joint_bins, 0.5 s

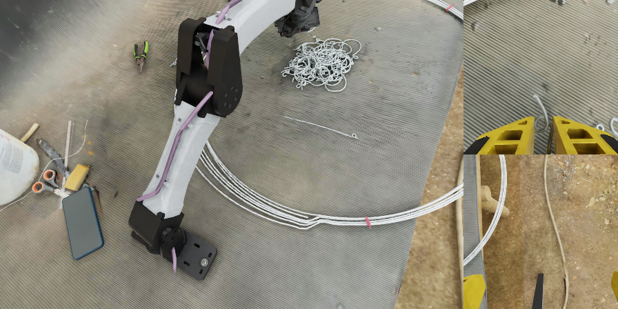R joints -13 77 96 -83 -6 -11, 276 -336 306, 46 0 -89, -1 -100 0, 94. L joints -7 152 140 -49 -24 -34, 620 280 53, 50 35 -80, 55 -84 -2, 13. Camera 53 14 568, 29 40 -87, 47 -85 -24

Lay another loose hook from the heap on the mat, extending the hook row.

128 128 128 128 128 128 255 128 128 127 130 128 129 0
